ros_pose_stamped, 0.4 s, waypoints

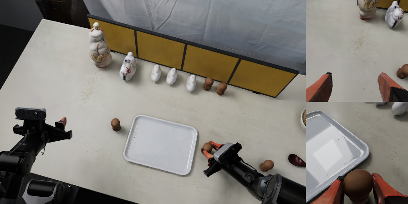R 293 -177 55, 51 70 -50, 80 -59 -1, 37. L 199 330 228, 74 14 -66, 17 -99 -2, 57. Camera -8 -48 985, 42 11 -90, 26 -97 0
right_pose: {position: {x: 0.2935, y: -0.1767, z: 0.0548}, orientation: {x: -0.775, y: -0.389, z: -0.443, w: 0.227}}
right_gripper: {position: 0.0371}
left_pose: {position: {x: 0.1989, y: 0.3303, z: 0.2276}, orientation: {x: -0.907, y: -0.072, z: -0.412, w: 0.043}}
left_gripper: {position: 0.0568}

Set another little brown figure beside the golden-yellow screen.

right_pose: {position: {x: 0.3412, y: -0.1917, z: 0.1001}, orientation: {x: -0.799, y: -0.360, z: -0.438, w: 0.202}}
right_gripper: {position: 0.0318}
left_pose: {position: {x: 0.1997, y: 0.3301, z: 0.2278}, orientation: {x: -0.910, y: -0.073, z: -0.405, w: 0.042}}
left_gripper: {position: 0.0575}
